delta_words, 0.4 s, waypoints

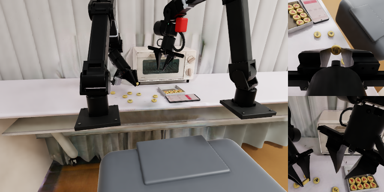R 79 194 768, -25 96 -15, -90 -17 40, 22. L -38 272 772, 60 68 -42, -37 -24 -90, 25. Camera 352, 0 40 92, 100 0 0

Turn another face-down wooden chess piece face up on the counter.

R up 2 tipaway 0 open 1 L left 99 down 43 away 16 tipaway 19 ccw 13 tipleft 38 close 10
